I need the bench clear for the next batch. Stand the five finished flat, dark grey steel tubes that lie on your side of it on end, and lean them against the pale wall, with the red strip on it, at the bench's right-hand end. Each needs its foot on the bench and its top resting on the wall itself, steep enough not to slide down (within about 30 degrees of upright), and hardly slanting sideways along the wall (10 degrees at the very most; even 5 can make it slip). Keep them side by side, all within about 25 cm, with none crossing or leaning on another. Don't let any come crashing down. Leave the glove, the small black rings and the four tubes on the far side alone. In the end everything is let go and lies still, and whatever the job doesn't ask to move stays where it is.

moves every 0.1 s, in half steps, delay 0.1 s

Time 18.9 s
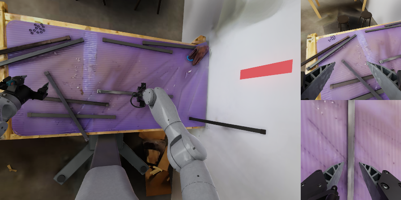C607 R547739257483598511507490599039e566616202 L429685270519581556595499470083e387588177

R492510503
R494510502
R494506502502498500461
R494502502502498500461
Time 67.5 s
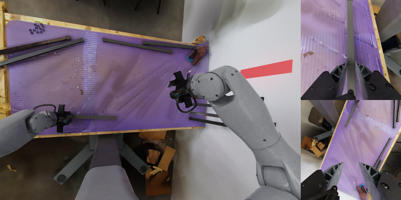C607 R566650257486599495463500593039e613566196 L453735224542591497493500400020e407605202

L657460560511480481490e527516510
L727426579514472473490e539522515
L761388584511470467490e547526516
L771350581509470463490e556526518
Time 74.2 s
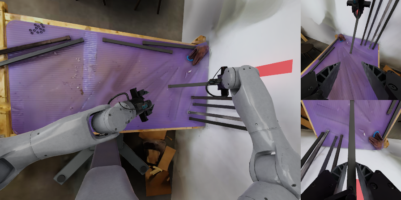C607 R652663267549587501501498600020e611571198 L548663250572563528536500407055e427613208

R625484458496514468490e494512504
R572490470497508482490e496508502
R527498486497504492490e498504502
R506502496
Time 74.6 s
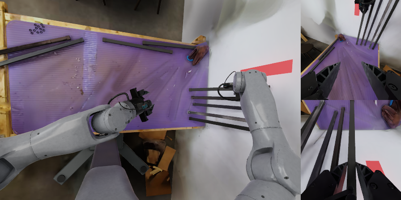C607 R669661261561579496507499600020e610572199 L548663250572563528536500407055e427613208

hold
hold
R502500496
R502500496
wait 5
R510508497500500500507
R516514497
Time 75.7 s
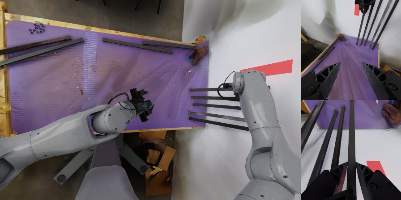C607 R670661261562578496507500600020e610573200 L548663250572563528536500407055e427613208

R512512499
R506514502
R508514501
R510516499
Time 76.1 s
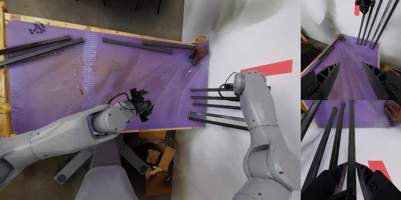C607 R672663261562578495508500600020e609574201 L548663250572563528536500407055e427613208

R508514499
R504512502
R500508502500498502520
R498504502500498502520
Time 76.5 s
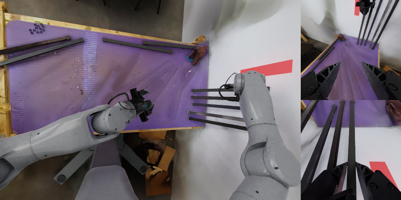C607 R674665261562578496507500600026e608576202 L548663250572563528536500407055e427613208

R498504500500500500513
hold
hold
R496504500
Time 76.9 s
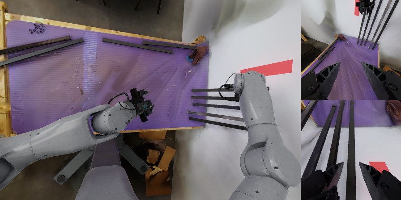C607 R674665261562578496507500600039e608576202 L548663250572563528536500407055e427613208

R496504500
R492500501
R488498501
R490496501
R498494496
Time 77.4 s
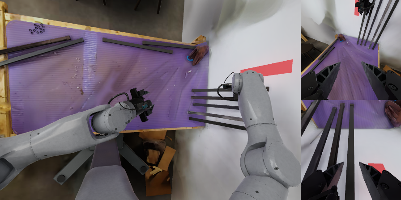C607 R672665261562579496507500600039e608575202 L548663250572563528536500407055e427613208

R498494498
R496492498
R500494498
R500494498
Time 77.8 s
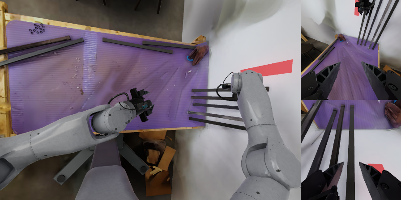C607 R670665261562579496507500600039e609575201 L548663250572563528536500407055e427613208

R498492498
R496492498
R496492498
R496492498
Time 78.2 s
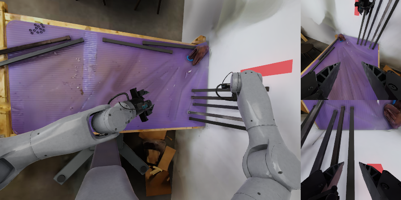C607 R669664261562579496507500600039e609574200 L548663250572563528536500407055e427613208

R496492498
R498494498
R502494498
R504496498
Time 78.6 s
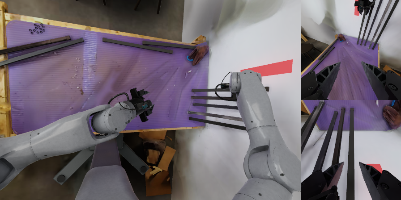C607 R667664261562579496507500600039e610574200 L548663250572563528536500407055e427613208

R506496498
R506496498
R506496498
R506496498
R506496498
R504498500
hold
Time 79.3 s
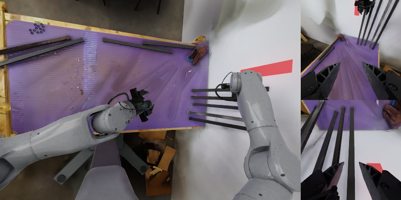C607 R668663261562578496507500600039e610574200 L548663250572563528536500407055e427613208

hold
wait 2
R487496507e500496502
R455488520e502488504
R418482526502498500500e504476506
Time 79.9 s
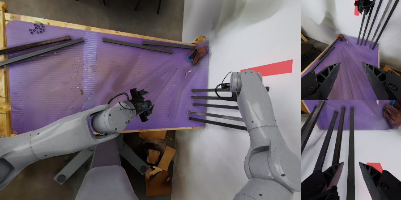C607 R665662262562578495508500600039e610572200 L548663250572563528536500407055e427613208

R392478524e506468506
R388478507e506466504
R403482495500500502500e506470502
R437488491e504480502
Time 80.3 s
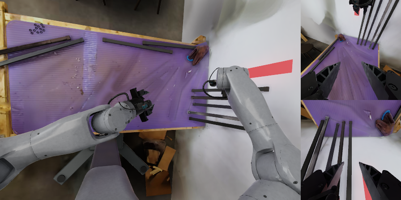C607 R644659264562578496507500600039e611568201 L548663250572563528536500407055e427613208

R474492496e502490500
R496496496
R500500496
hold
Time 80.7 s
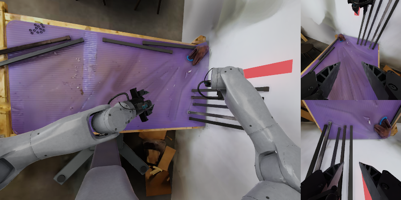C607 R641658263562578496507499600039e611566201 L548663250572563528536500407055e427613208

hold
hold
hold
hold
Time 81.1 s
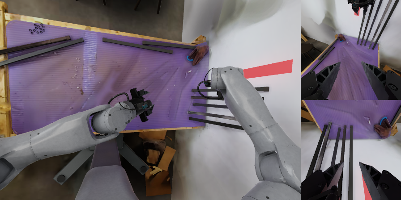C607 R641658263562578496507499600039e611566201 L548663250572563528536500407055e427613208

hold
hold
hold
hold
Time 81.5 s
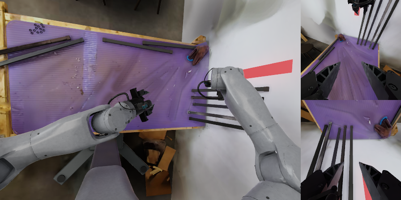C607 R641658263562578496507499600039e611566201 L548663250572563528536500407055e427613208

hold
hold
hold
hold
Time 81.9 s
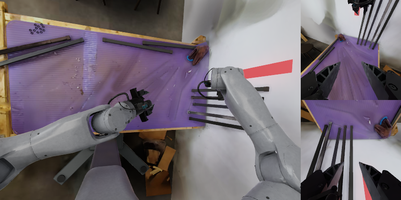C607 R641658263562578496507499600039e611566201 L548663250572563528536500407055e427613208

done
